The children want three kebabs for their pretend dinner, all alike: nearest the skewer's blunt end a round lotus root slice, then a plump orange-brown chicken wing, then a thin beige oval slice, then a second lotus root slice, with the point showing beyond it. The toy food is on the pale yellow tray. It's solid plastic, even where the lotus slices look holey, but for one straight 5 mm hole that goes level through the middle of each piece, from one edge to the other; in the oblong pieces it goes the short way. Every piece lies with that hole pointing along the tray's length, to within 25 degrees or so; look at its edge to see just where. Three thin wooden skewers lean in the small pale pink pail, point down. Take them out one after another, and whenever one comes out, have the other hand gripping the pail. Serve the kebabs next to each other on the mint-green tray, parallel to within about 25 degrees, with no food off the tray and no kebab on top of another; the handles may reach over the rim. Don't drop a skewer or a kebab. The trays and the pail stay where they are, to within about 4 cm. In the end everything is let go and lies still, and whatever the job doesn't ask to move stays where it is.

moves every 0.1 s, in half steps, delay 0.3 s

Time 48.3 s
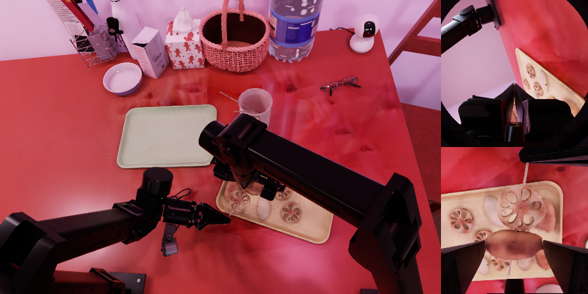C560 R501667320508599508413504549071 L488669300594531487525409467001

hold
hold
hold
R500476500
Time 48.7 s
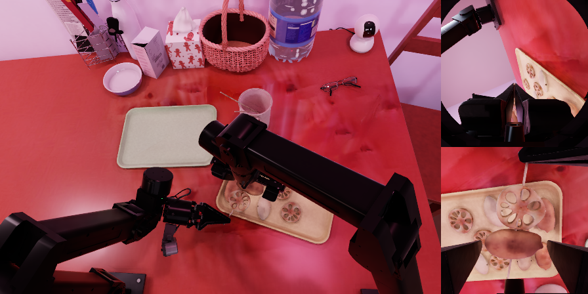C560 R501667320508599508413503549082 L488669300594531487525409466001

R502452500
R522456500498524502500
R542476502496546502500
R553494505496562504500
R551504504497566506500
R549512506497568508500
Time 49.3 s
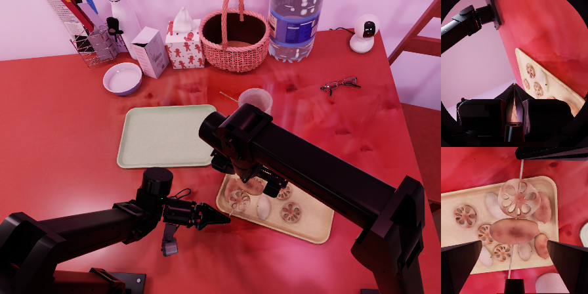C560 R502660321507599508417501556082 L488669300594531487525409466001

R551516510497568508500
R555526513499568508500
R558534515499566508500
R562544521499566510500
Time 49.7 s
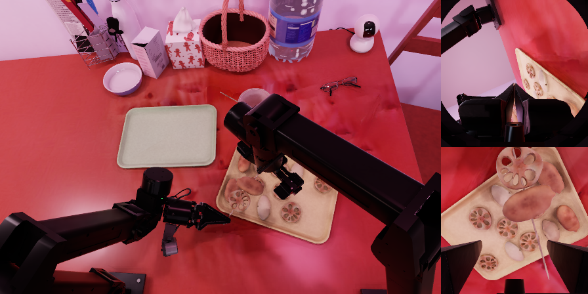C560 R514661323508600504447500585082 L488669300594531487525409466001

R564550522499566510500
R566556524499566510500
R567560526499566510500
R560554523499558508500
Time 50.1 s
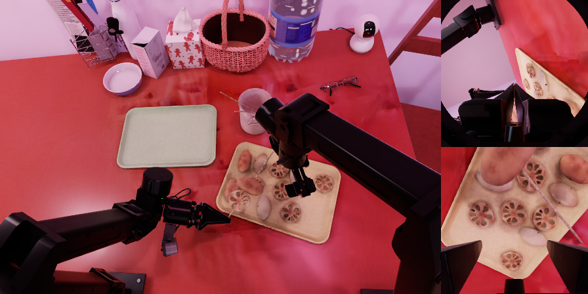C560 R527668326505600501488499599082 L488669300594531487525409466001

R550548520499550508500
R523530510499528506500
R504514502498512504500
R493504495
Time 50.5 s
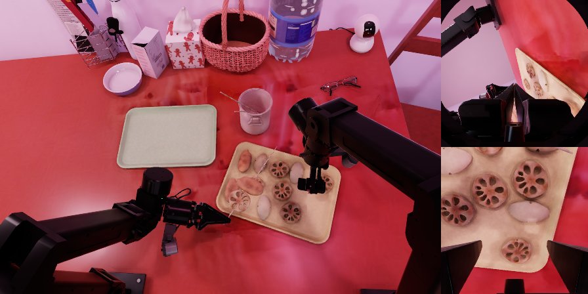C560 R540678331502600501527499596082 L488669300594531487525409466001

R493504493
R495504492
R495502494
R495502494
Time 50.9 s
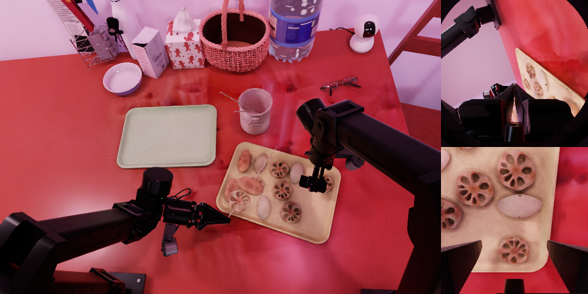C560 R542681332501600501536498593082 L488669300594531487525409466002

R498502496
hold
hold
hold
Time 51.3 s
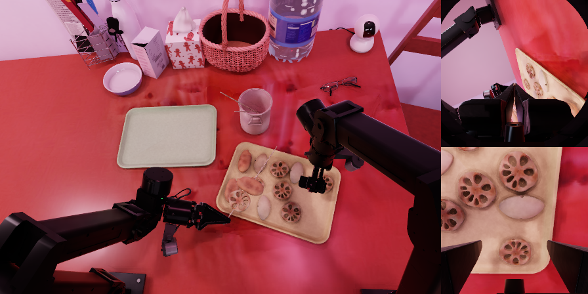C560 R542681332500600501536499593082 L488669300594531487525409466002

R483506512498500500495
R466512527498500500495
R463522531500500500494
R466528527
R479536518
R491540513
